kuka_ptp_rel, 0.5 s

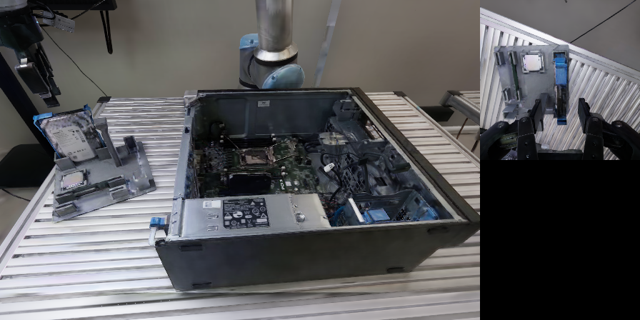R joints 15 -80 99 -109 -89 -186, 271 -494 197, 0 0 -100, -94 -34 0, 52. Camera 788 -135 469, -72 8 -69, 9 100 2

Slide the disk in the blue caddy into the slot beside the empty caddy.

PTP_REL {A1 0.06, A2 1.65, A3 3.11, A4 -4.86, A5 0.00, A6 -0.27}
GRIP(44.0)
